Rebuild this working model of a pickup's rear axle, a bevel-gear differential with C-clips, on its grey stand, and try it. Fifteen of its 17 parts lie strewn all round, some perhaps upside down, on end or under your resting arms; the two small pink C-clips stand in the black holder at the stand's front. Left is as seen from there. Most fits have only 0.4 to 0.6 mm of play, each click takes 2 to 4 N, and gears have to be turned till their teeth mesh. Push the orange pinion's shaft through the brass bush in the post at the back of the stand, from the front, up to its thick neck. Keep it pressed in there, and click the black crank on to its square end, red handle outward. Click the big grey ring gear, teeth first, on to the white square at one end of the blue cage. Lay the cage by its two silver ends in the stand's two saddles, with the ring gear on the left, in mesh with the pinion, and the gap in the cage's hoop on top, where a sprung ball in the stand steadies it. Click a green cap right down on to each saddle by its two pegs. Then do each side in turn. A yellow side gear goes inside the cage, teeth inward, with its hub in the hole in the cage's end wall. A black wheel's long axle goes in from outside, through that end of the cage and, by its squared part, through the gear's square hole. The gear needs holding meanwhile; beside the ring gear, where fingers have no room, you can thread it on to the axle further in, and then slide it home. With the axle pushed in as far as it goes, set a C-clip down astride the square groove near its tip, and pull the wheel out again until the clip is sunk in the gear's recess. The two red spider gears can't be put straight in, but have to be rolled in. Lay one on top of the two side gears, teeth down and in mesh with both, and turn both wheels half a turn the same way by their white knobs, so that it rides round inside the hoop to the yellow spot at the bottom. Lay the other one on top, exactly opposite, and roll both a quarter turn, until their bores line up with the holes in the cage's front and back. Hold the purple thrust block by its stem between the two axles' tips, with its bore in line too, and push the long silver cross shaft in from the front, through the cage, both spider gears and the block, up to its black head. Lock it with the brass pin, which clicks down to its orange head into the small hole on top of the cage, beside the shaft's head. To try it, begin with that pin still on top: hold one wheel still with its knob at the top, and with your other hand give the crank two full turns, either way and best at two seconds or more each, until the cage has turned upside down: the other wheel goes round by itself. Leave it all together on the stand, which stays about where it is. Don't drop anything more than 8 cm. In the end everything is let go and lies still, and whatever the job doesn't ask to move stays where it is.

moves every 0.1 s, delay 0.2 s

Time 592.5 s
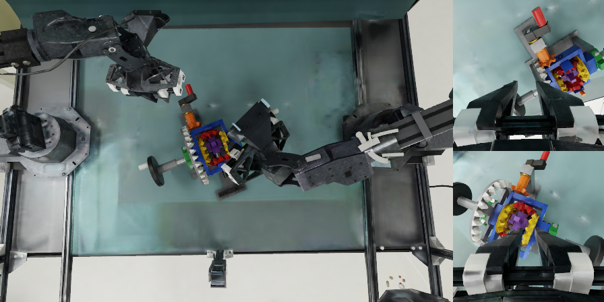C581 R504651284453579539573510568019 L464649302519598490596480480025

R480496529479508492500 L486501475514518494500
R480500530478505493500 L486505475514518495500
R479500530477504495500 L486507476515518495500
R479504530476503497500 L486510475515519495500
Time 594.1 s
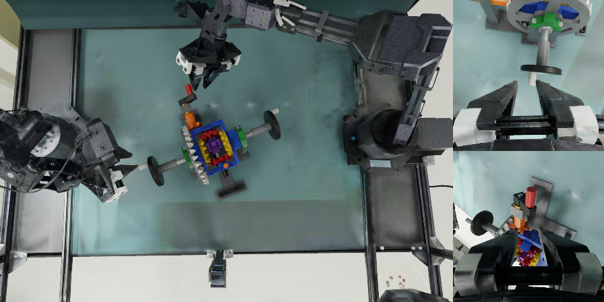C581 R485662317465581452574555538031 L447660269551584521545495411025

R491499514492502507500 L497510496506505500500
R490499511493501507500 L498508501504503500500
R490498510493501507500 L499506502503502501500
R492498511494501507500 L499506502503501501500
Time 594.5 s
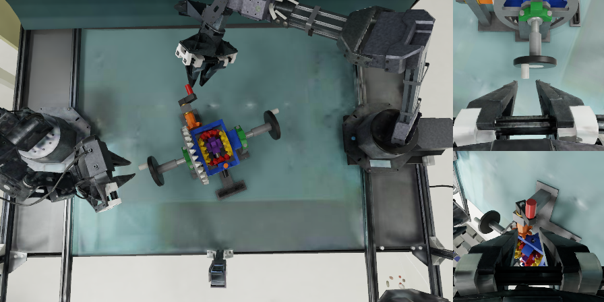C581 R483665321461573444571562532031 L446662266554582521539499408025

R492497511494501507500 L499505502
R492497511494501506500 L499505501
R492497511494501506500 L499504501
R494496509496501505500 L499503501
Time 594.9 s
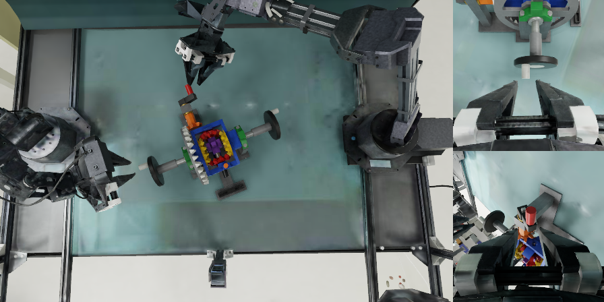C581 R481666322459568439569567528031 L446663266554582522538500408025

R495494508498502504500
R495492506499502504500
R495492505499502504500
R495492505499502504500
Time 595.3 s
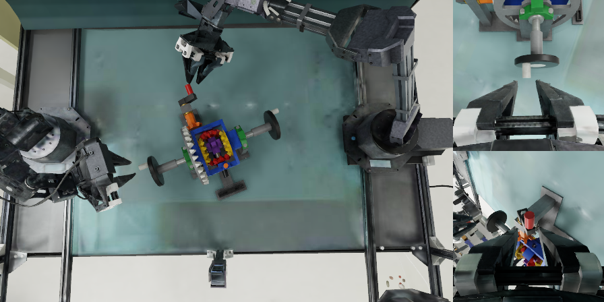C581 R481667324458566437568569527031 L445663266553582523538501407025

R496493505499501503500
R497494505
R498496503
R499498502
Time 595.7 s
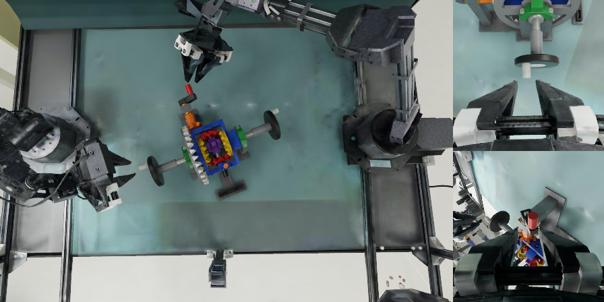C581 R480666325456564437566571525031 L445663266553582523538501407025

hold
hold
hold
hold
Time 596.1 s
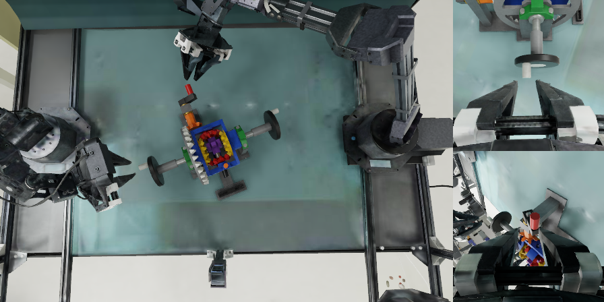C581 R480665325455564437566571525031 L445664266553582523538501407025

R499507497 L505507502
R499513495 L510515505
R498517492 L512519507
R498517490 L512517508
R498513489 L509511506
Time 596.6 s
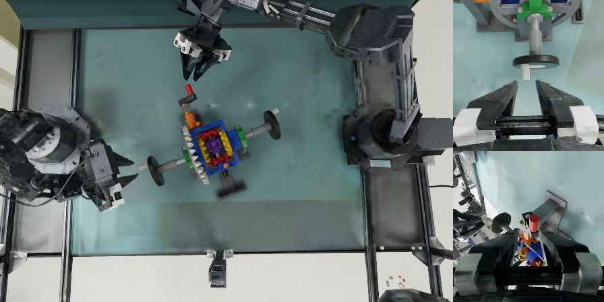C581 R479668325454564438565572525031 L448668267553582523537502407025

R498511488 L507508505
R498511488 L506508505
R498510488 L506508504
R499508489 L505505504
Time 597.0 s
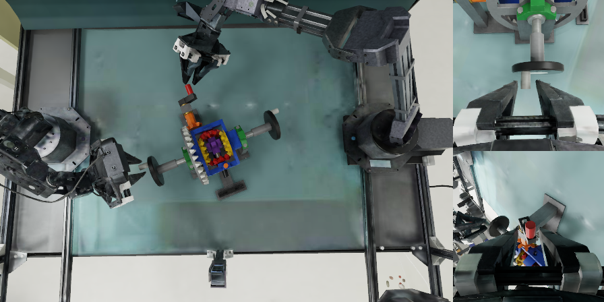C581 R478670324454564438565572525031 L450671268553582523537502407025

R499508489 L503502503
R498509489 L502501503
R498510488 L501500503
R498508489 L501500503
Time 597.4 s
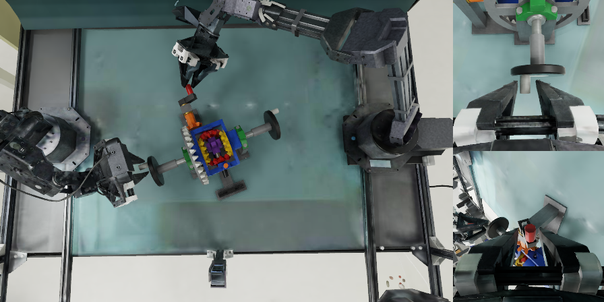C581 R477672322454564438565572525031 L451672268553582523537502407025

R500506490 L501500503
R501505493
R501504493
R502504494
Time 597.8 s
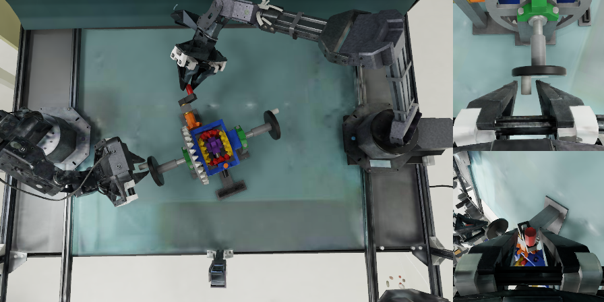C581 R476673321454564438565571525031 L451673269553582523538501407026

R502504494
R501504495
R501501497
hold
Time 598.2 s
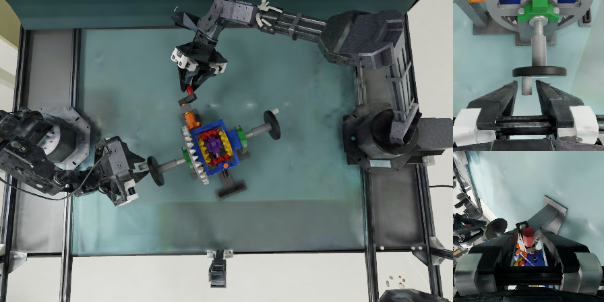C581 R476674320455564438566571525031 L451673269553582523538501407026

hold
hold
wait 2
R500499500499500500479 L500499500500500500483
R500499500499500500479 L500500500500500500483
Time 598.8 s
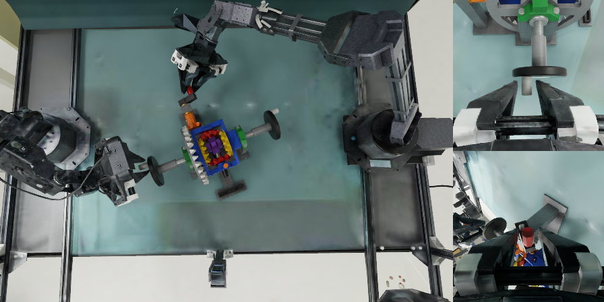C581 R477674319455564437566571525026 L451673269553582523538501407022

R500500500500500500488 L500499500500500500491
hold
hold
hold
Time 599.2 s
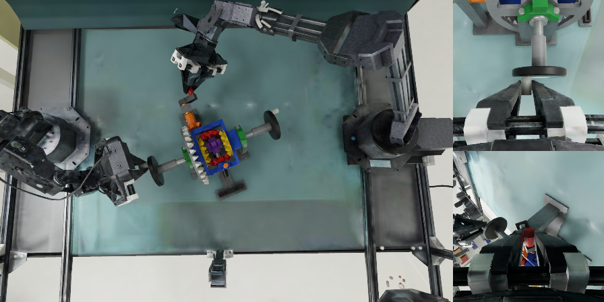C581 R476674319455564437566571525014 L451673269553582523538501408012

R500500501500500500506
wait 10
L501499498
L502498497
L502497496
L502497494
L503497494
L503498493
L503499492
L503499492
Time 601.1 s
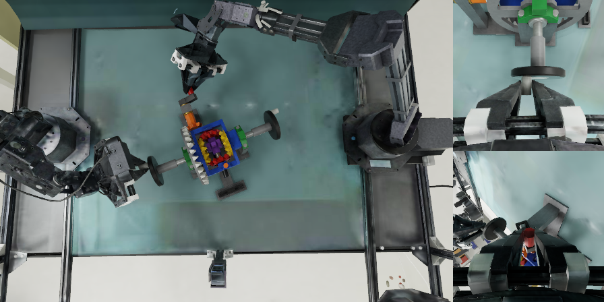C581 R476674319455563437566571525014 L452672268553582523539501408012

L503499492
L503500492
L503500491
L503500491
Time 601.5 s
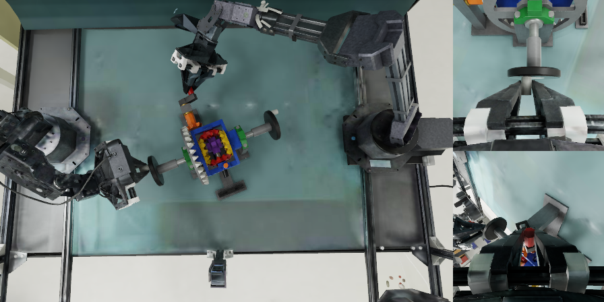C581 R476674319455563437566571525014 L452671267553582524539502408012

L503500493
L502500495
L501500496
L501501496
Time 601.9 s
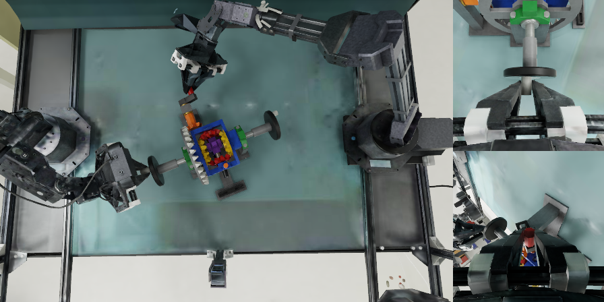C581 R476674319455563437566571525014 L453671266553582523539502408012

L501501496
L501500497
hold
hold
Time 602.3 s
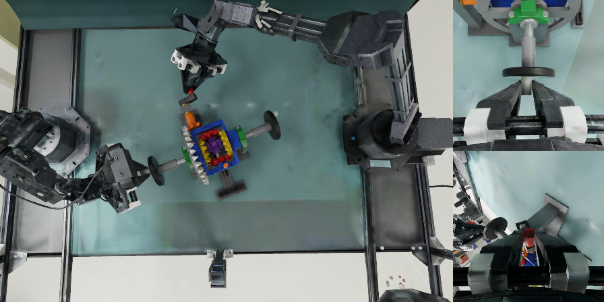C581 R476674319455563437566571525014 L453671265553582523538502408012

hold
R498498499
R496496498
R495494497
R495493497
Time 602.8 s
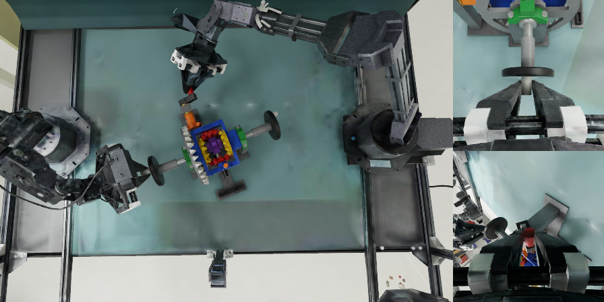C581 R476673319455563437566571525014 L453671265553582523538502408012

R495493497
R496495497
R495496497
R493496496
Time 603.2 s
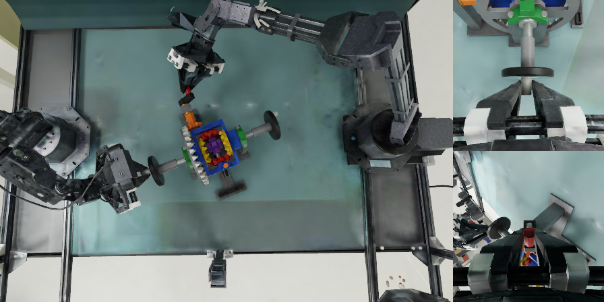C581 R474671319455564437566571525014 L453671265553582523538502408012

R491495495
R490494494
R489494494
R492497496
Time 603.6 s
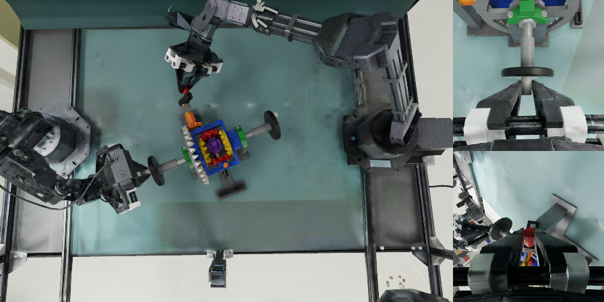C581 R473670318456564437566571525014 L453671265553582523538502408012

R492499496
R492500496
R491501495
R491501495
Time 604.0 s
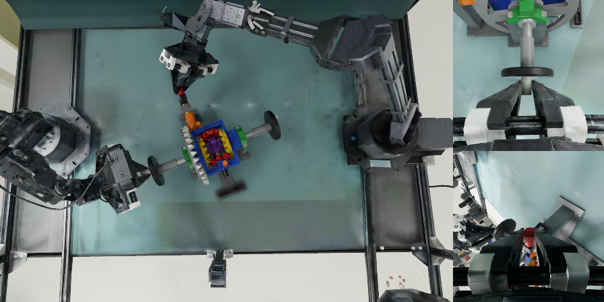C581 R470670317455563437566571525014 L453671265553582523538502408012

R492502496
R494502497
R494504497
R494504497
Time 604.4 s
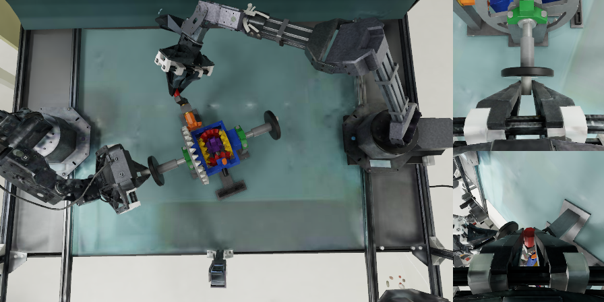C581 R467670316455563437566571525014 L453671265553582523538502408012

R493505497
R493506497
R494507497
R495506499
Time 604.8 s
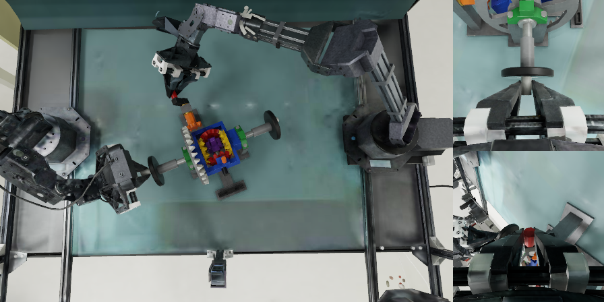C581 R465672315455563437566571525014 L453671265553582523538502408012

R496507498
R498508499
R498509498
R498510500
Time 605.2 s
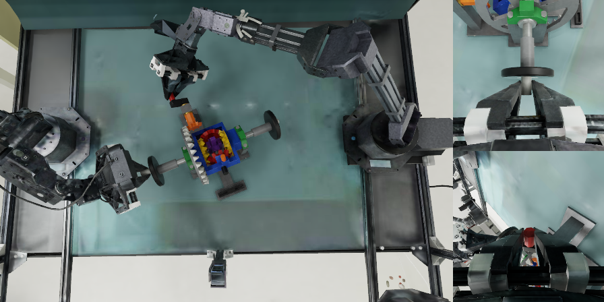C581 R464674314455563437566571525014 L453671265553582523538502408012

R498511499
R499509498
R501509499
R502509500
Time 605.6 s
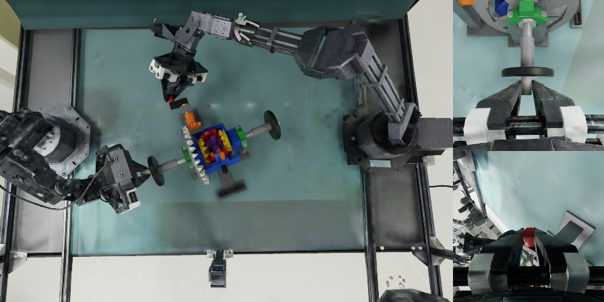C581 R463676314455563437566571524014 L453671265553582523538502408012

R503510500
R504512500
R505513501
R505512501
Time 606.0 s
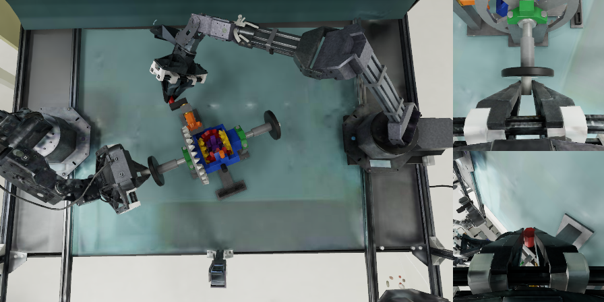C581 R463678314455563437565572525014 L453671265553582523538502408012

R507511502
R508511502
R509511503
R509508503
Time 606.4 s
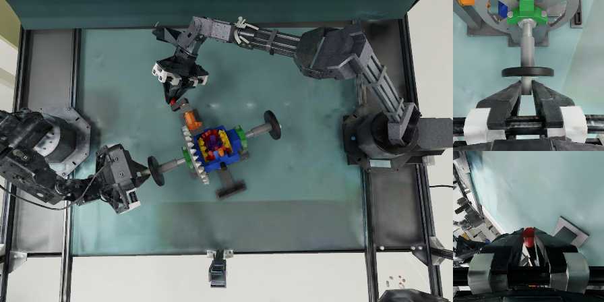C581 R464681314455563437565572525014 L453671265553582523538502408012

R509507503
R507504502
R508503503
R510502503
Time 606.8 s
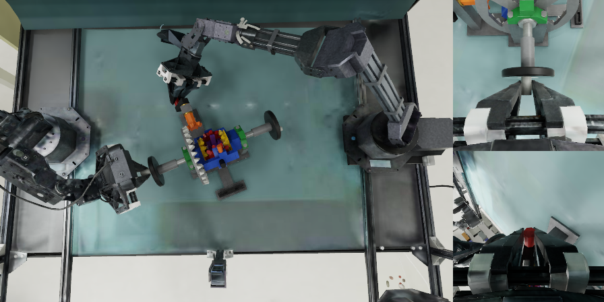C581 R466684315455563436565571525014 L453671265553582523538502408012

R510501504
R511502504
R511501504
R510500503
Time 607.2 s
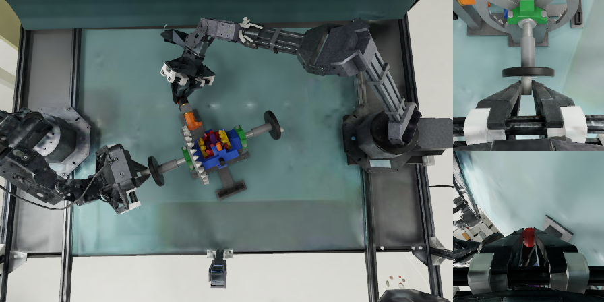C581 R468685316455563436565572524014 L453671265553582523538502408012

R510499504
R511497504
R511496504
R511495504
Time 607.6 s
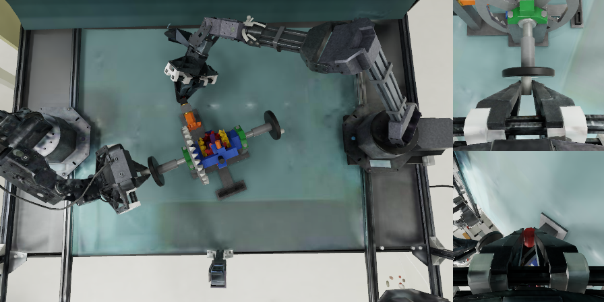C581 R471685317455563436566572524014 L453671265553582523538502408012

R511495504
R511495504
R510492503
R510491503
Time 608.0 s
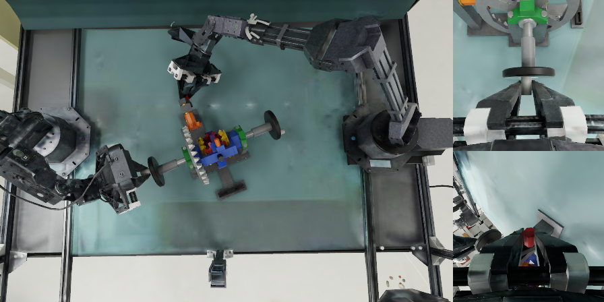C581 R473684318455563437566571524014 L453671265553582523538502408012

R510490504
R510488503
R509486503
R509487503
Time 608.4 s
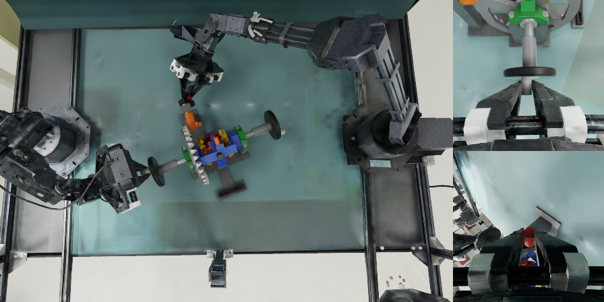C581 R475683318455563437566571524014 L453671265553582524538502408012

R507487502
R505485501
R505484501
R505483501
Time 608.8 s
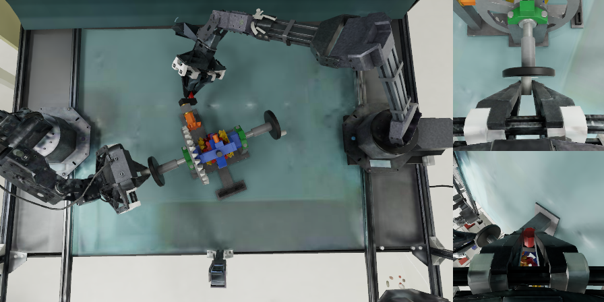C581 R476681319456563437566571525014 L453671265553582523538502408012

R504481501
R503482500
R501481499
R499480499
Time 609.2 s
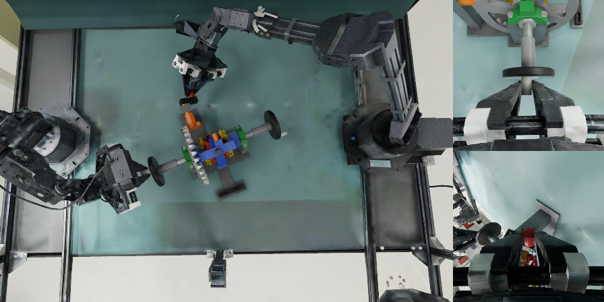C581 R477680319456564437567570525014 L453671265553582523538502408012

R498479498
R496477498
R495477497
R495477497
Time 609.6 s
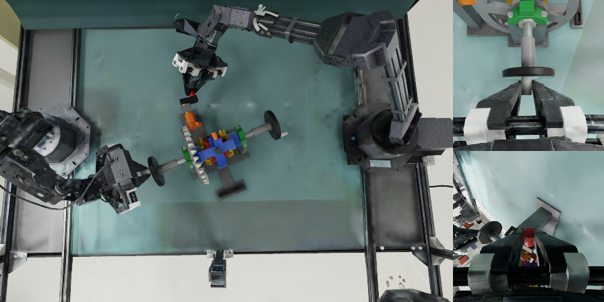C581 R477678320457564436568569525014 L453671265553582523538502408012

R493478496501501503500
R491477495501501503500
R489477494501500503500
R487476493501500504500
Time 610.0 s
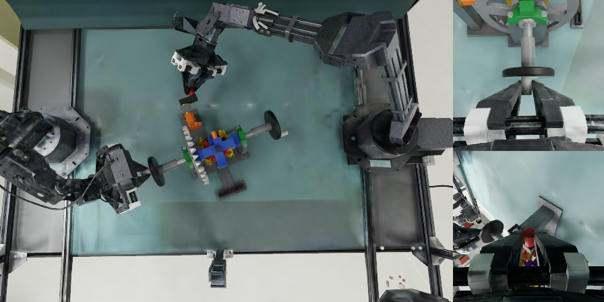C581 R477677320458565437568569524014 L453671265553582523538502408012

R487479492500500504500
R500500500500500500500
R500500500
hold
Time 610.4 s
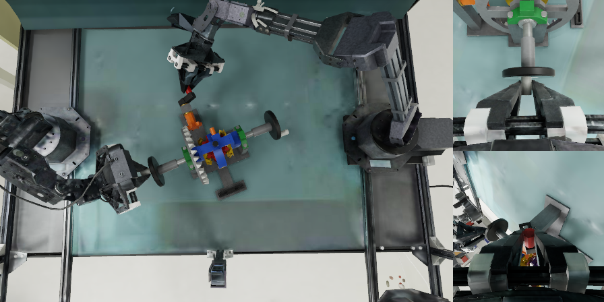C581 R475673319457564436567570525014 L453671265553582523538502408012

R500500498
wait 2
R498498498
R496496496
R495495496
